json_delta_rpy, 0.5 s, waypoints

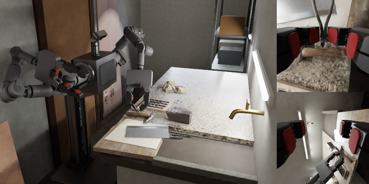R 182 -498 340, 93 2 -36, -36 2 -93, 106. L 382 -156 69, 11 -49 -86, -99 -11 -6, 3. Camera 936 -1679 798, -32 88 -34, 94 34 0

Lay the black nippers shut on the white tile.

{"right": {"position": {"x": 0.0, "y": 0.2, "z": 0.2}, "rotation": {"roll": 0.1, "pitch": -0.1, "yaw": 0.0}}, "left": {"position": {"x": -4.1, "y": -42.8, "z": -8.8}, "rotation": {"roll": -2.5, "pitch": 0.8, "yaw": 6.4}, "grip": 0.00}}
